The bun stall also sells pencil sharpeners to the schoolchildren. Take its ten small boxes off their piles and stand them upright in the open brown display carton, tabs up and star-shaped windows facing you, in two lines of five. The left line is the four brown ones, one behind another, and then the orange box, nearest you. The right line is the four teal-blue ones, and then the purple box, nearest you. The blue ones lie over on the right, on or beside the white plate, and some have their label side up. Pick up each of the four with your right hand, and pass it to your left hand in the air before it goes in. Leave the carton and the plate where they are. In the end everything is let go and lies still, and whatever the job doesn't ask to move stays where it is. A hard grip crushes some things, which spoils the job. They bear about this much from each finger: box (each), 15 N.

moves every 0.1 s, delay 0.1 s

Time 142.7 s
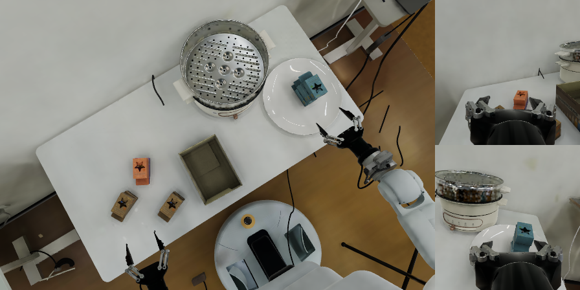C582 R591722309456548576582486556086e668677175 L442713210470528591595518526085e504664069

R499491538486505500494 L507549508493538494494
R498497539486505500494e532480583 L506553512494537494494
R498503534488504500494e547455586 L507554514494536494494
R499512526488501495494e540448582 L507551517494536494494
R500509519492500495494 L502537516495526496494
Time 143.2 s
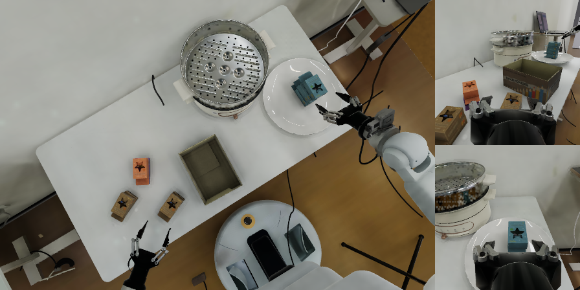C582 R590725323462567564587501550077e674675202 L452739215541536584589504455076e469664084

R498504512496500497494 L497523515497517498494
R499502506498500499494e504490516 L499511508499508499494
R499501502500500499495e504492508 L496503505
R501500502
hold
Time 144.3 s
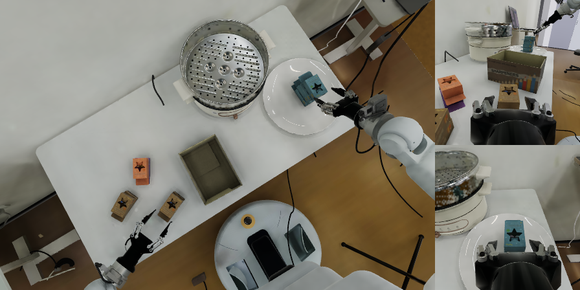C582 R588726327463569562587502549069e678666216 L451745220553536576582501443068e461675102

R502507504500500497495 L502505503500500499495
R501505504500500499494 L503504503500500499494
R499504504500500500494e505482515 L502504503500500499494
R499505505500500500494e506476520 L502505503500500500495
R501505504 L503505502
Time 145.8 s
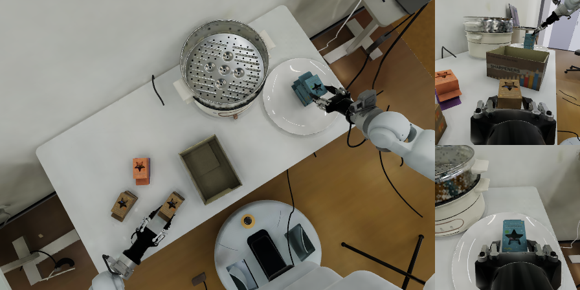C582 R587734333465570562587500549054e680652232 L454752224553536577582501443054e462679106

R499502500500500500494e500497504 L501501500500500500494
R500500500500500500494e500497504 L500500500500500500494
R501500501500500499494 L500500500500500500494
R501500501500500500494 L500500500500500500494
R500500501500500500495 L500500500500500500495
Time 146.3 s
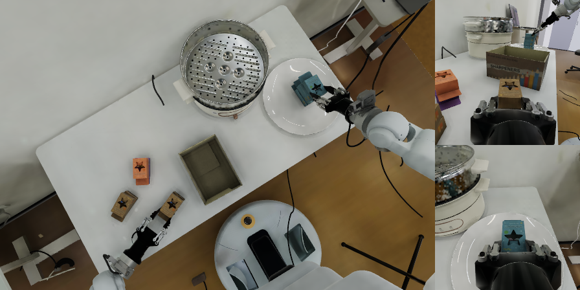C582 R586734333465570562587500549047e680652233 L454752224553536577582500443045e462679106

hold
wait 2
R501500500500501500507
R499494498502498500500 L499494500500502502500
R497488495503496501500 L499487501500503504500
R494478484510489502500 L499468505501511514500
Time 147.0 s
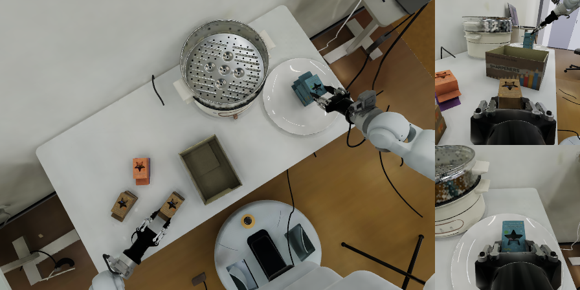C582 R586732332463568563586500551046e682648232 L454751224554537575581502441045e459676106

R490471474517483503500 L500453507502519524500
R486484455521477502500 L501439517504525531500
R482494445523474502500 L506438522504528534500
R478503441522474503500 L513439528504530535500
R475503446523475504500 L517441532504530535494
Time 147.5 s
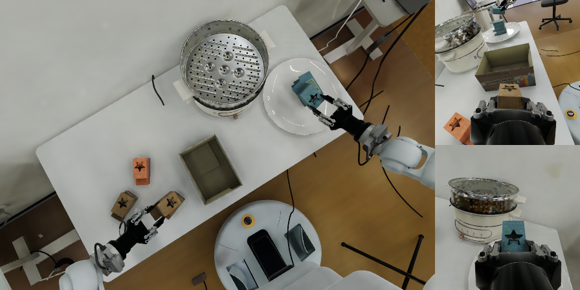C582 R575719313431535563559478577046e687639227 L454727230553567552537537415050e448664111

R469503453523476505500 L522446539504530534494
R464499459524477506500 L525451544504529534495
R459494468520482505500 L529459549505529534495e482491570
R456493474515487504500 L531466551505530535507e485484576
R452486481508493504500e485541485 L532483548503531536500
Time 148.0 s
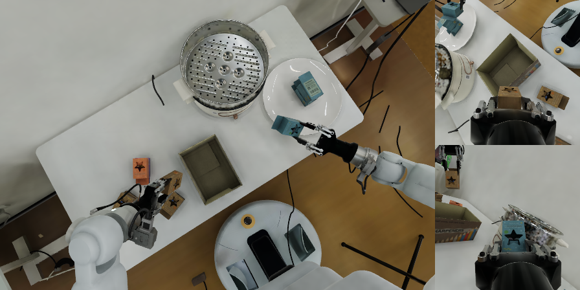C582 R556718291408509539530449581046e684655220 L464707251523591534463540416048e440661139

R452486486502498503500e485537486 L536494549502530535507
R451480491501500503500 L531514538501528534500e501477562
R452480495 L525526529502528533500
R464483498 L518528514500521524500
R475486499 L514523505499514515507e502490518
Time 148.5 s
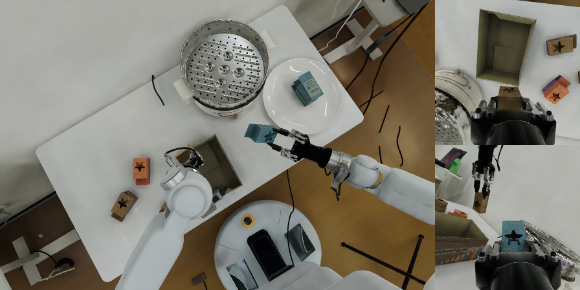C582 R535713287408507538529448580046e677669217 L477713270484592536415506448046e440654167

R488493500 L504511501500506507500e497487508
R494495499 L501503500500502503500
R498499499
hold
hold
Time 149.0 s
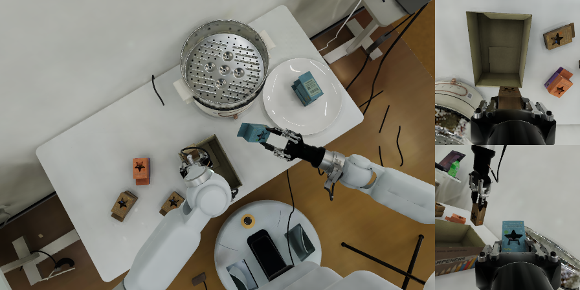C582 R532711288408507538530448580046e675672217 L478716270480591536412500452045e441651172

hold
L500501499497500498500
L500503499495500497500
L499503501493499496500e498479513
L500505500490499495500e498473518
L497504502489500496500
L498505501489500495500
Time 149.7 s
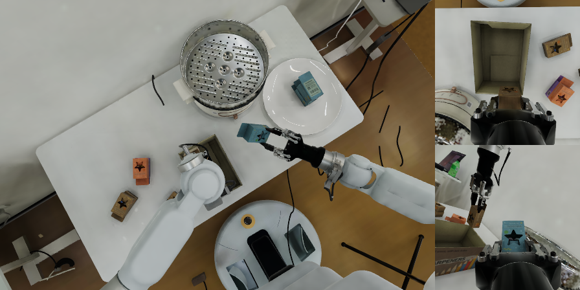C582 R532711287408507538530448580046e675672217 L480718269488597522412500452045e441645177

L498509500490499495500e503481517
L497512501491498495500e503478516
L494522502494499498500
L495533504
L499541500e504503506
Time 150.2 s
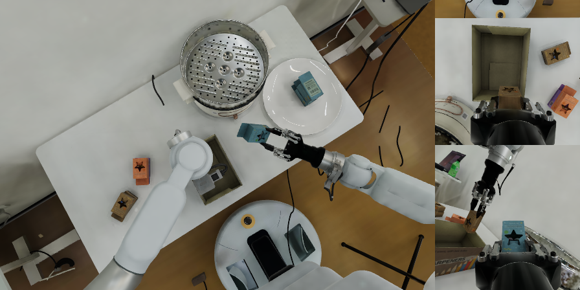C582 R532711287408506538530448580046e675672217 L479727271494599510413500451045e443641184

L500542499e504500507
L495536501
L496534502
L499526501
L499519500e503498506
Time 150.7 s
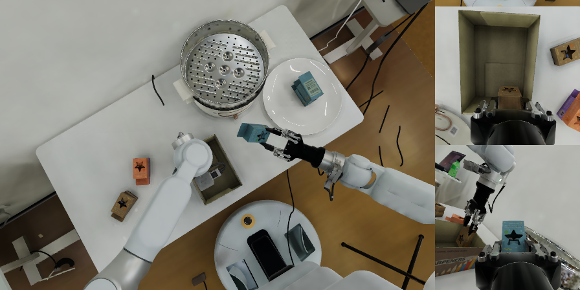C582 R532711287408506538530448580046e675672217 L478744271494599510413500451045e445643187

L499511502e502492507
L497507502
L499503501
hold
hold
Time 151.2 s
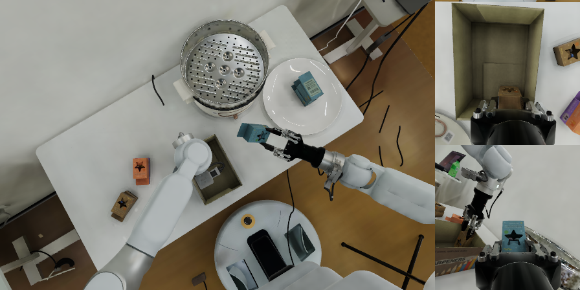C582 R532711287408506538530448580046e675672217 L478747272495599509413500451045e446643188

hold
L500500500500500500514
L500500500500500500509
L500497500500500500505
L500493500
L500477500500499499500e495482500
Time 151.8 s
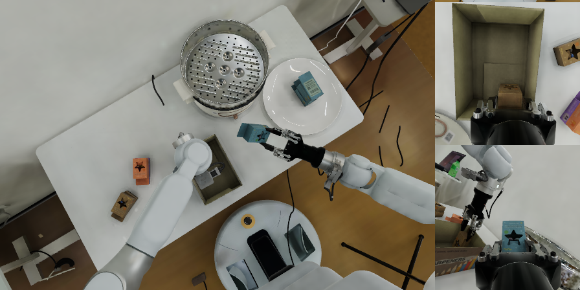C582 R532711287408506538530448580046e675672217 L478747272495599509413500452055e445641188

L500462501e492474498
L502450505501496494500
L511448506501492488500
L517449510502489484514
L526452513502487481514
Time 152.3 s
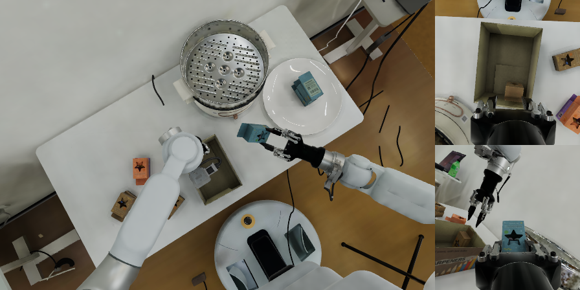C582 R532711287408506538530448580046e675672217 L484725273511599510420514442058e442632186

L531456513501486480510e495487494
L533459515501486480500e496489496
L536463516501486480500
L538465515501486479500
L540471514501487480500
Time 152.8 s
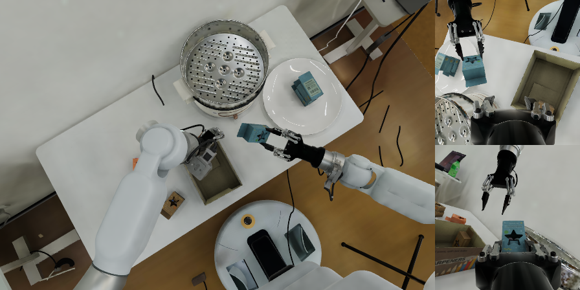C582 R532711287408506538530448580046e675672217 L503704280543588518448541425068e440630183

L540476513501488481500
L533486509501491486500
L521493505500494491500
L511496501500498495500
L503498501
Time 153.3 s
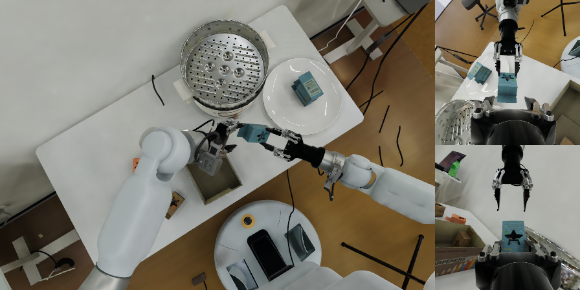C582 R532711287408506538530448580046e675672217 L517698285558577526469551419068e440634182

hold
hold
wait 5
L504503501500500500495
L507507502501500500495
L514514503501500499494
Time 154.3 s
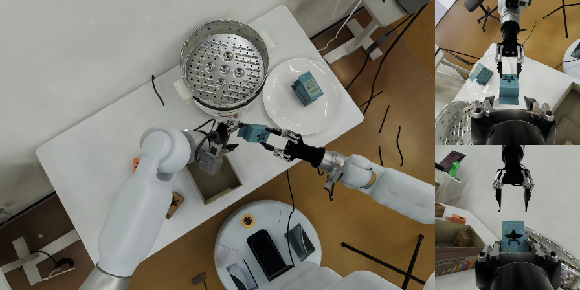C582 R532711287408506538530448580046e675672217 L518698286559576528470552420064e441636182

L519519503501501499494
L519519502501501500495
L515516502
L511512501500500500494
L509509501500500500495
